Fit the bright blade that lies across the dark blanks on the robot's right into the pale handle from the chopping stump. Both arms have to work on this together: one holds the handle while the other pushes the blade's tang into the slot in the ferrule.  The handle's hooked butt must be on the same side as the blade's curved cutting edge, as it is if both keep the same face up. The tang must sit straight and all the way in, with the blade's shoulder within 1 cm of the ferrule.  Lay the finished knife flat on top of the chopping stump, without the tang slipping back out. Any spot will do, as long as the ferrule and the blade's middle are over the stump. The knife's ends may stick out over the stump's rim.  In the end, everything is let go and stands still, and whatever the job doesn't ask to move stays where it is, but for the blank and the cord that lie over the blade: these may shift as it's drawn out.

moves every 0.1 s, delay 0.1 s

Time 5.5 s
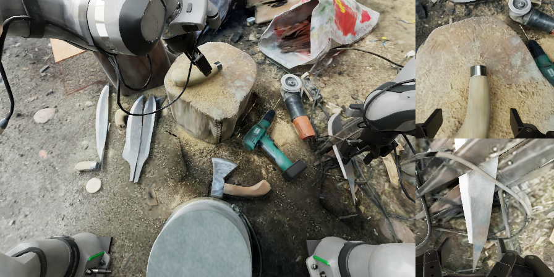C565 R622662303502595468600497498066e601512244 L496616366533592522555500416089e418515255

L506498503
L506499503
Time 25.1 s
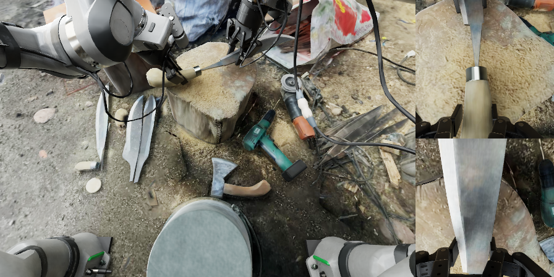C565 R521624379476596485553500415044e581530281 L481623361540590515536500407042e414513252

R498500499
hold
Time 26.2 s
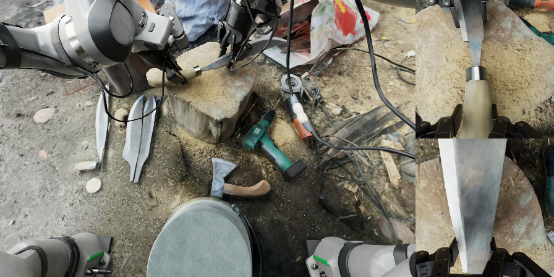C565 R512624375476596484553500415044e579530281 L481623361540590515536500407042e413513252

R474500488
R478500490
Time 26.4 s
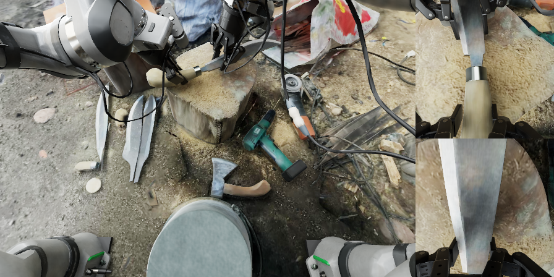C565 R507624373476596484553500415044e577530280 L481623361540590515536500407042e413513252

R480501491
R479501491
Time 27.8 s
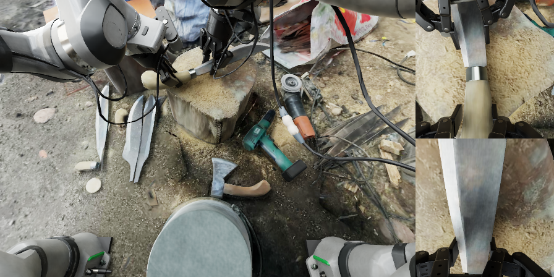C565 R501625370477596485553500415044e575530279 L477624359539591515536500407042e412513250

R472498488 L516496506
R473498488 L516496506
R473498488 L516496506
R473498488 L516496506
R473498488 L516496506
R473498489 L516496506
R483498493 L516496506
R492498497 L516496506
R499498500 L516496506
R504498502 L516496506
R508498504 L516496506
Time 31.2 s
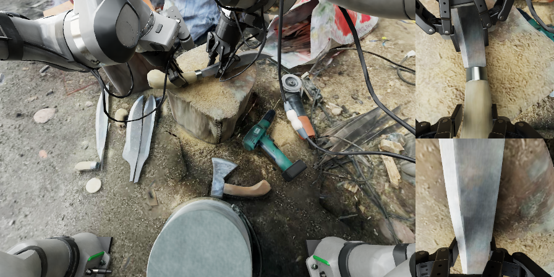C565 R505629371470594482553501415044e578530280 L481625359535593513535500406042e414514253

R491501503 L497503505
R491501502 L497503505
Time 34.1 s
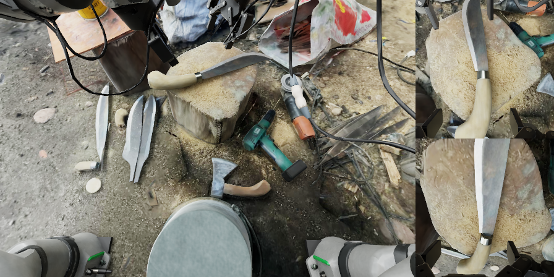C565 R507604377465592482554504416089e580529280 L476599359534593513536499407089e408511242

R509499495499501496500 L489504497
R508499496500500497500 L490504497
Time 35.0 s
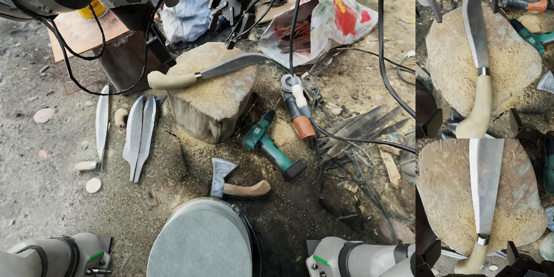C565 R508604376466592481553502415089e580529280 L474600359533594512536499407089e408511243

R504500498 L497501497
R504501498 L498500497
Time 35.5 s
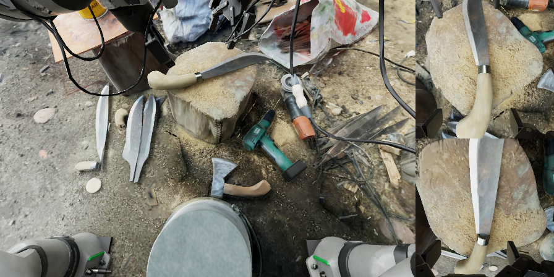C565 R508604376467592481553502415089e580529280 L474601359532594512536499407089e408511243

R503501498 L499498498
R503501498 L499498498
R504501498 L499498498
R503501498 L499498498
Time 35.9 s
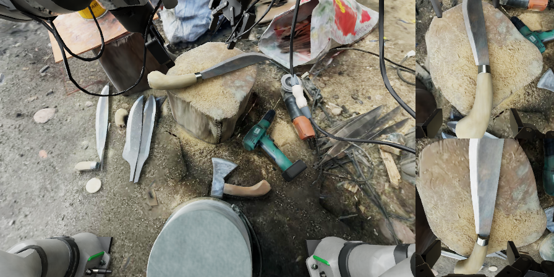C565 R509604376467593481554502416089e580529280 L474601358532594512536499407089e408511242

R502500498 L499499498
R502500498 L499499498
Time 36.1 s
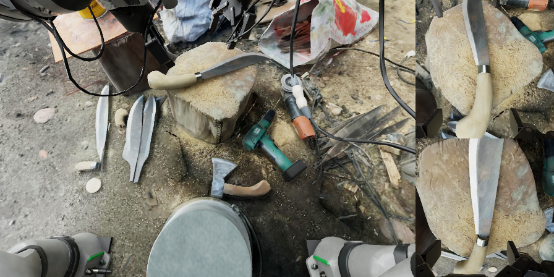C565 R509604376467593481554502416089e580529279 L474601358532594512536499407089e408511242

R502501498 L499499498
R502501498 L499499498
R502501498 L499499499
R501501498
R501501498
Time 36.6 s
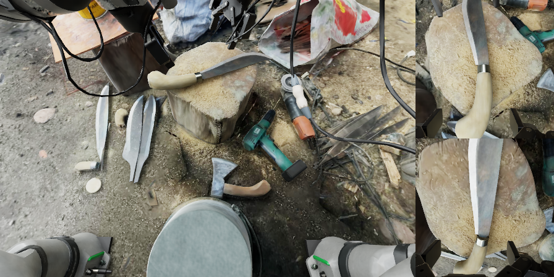C565 R509604376468593481554502416089e580529279 L474601358532594512536499407089e408511242

hold
hold
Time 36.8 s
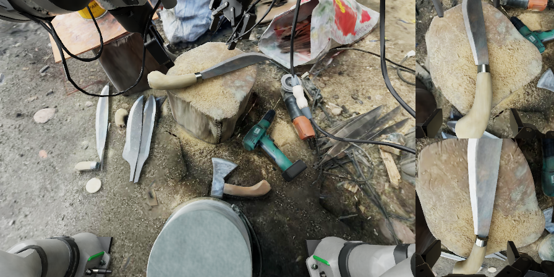C565 R509604375468593481554501416089e580528279 L474601358532594512536499407089e408511242

hold
hold
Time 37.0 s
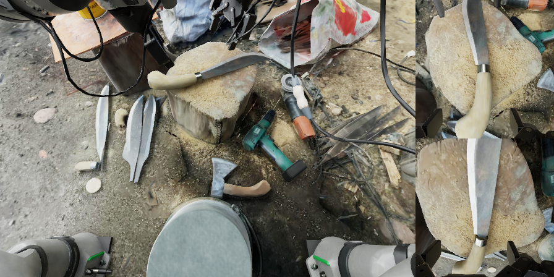C565 R509604375468593481554501416089e580528279 L474601358532594512536499407089e408511242

hold
hold
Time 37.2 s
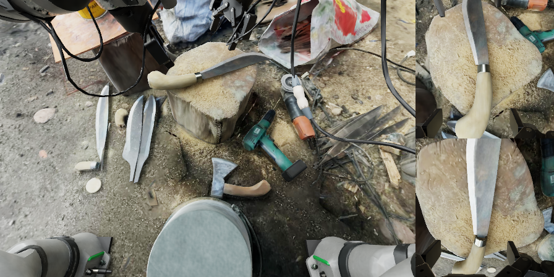C565 R509604375468593481554501416089e580528279 L474601358532594512536499407089e408511242

done
